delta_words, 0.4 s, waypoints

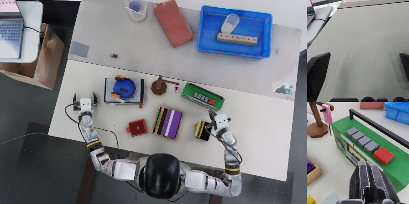R 260 1209 155, -36 45 82, 91 -1 41, 0. L -337 1302 253, -20 36 91, 96 25 11, 81. Camera 1333, 0 99 16, 100 0 0

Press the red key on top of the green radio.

R right 12 down 1 away 28 tipnear 2 cw 2 L right 0
